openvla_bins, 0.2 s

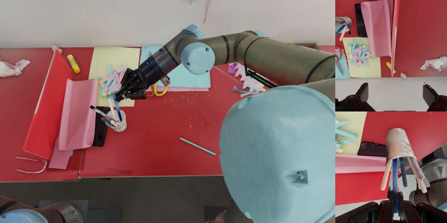R -160 -48 668, -79 58 20, 43 76 -50, 8. L -409 -131 434, -2 -5 100, -100 -1 -2, 87. Camera 754, 1 -41 -91

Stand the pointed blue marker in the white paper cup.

128 129 129 129 128 128 77 128 128 128 128 128 128 254
